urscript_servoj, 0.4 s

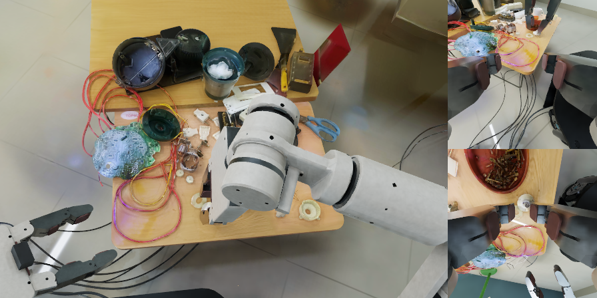R joints 138 -84 18 80 48 -86 -20, 447 -140 33, 2 12 -99, -99 10 0, 43. L joints -73 -47 148 -109 1 8 -11, 389 109 63, 39 -74 -55, -88 -47 0, 102. Torso joints 24. Base. Camera 235 -67 813, 42 -15 -90, -10 -99 12
servoj([2.4111, -1.4744, 0.3146, 1.3891, 0.8452, -1.5011, -0.3492]) # right
rq_move(147) # right
servoj([-1.2822, -0.8257, 2.5785, -1.8988, 0.0194, 0.1315, -0.1864]) # left
rq_move(0) # left
set_torso([0.024])
set_base([0.000, 0.000, 0.0000])

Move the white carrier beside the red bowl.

servoj([2.4011, -1.4725, 0.3231, 1.3899, 0.8325, -1.5037, -0.3567]) # right
rq_move(148) # right
